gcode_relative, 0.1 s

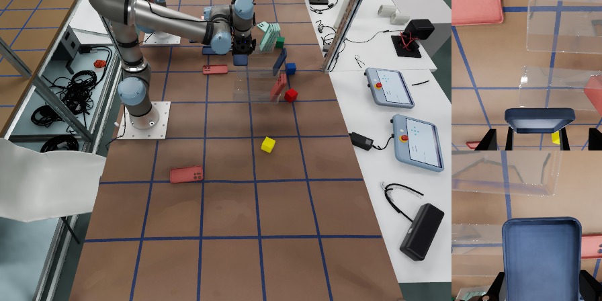R 501 -111 209, 0 34 -94, -100 0 0, 73. L 502 -38 255, 0 -57 -82, 100 1 -1, 88. Camera 431 -1136 1006, -1 50 -87, 100 -1 -1

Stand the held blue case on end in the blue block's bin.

T1 G91 G1 X0.0 Y0.0 Z0.0 A0.0 B0.0 C0.0 S50.2
T2 G91 G1 X0.1 Y-1.4 Z-2.3 A0.0 B0.0 C0.0 S84.3
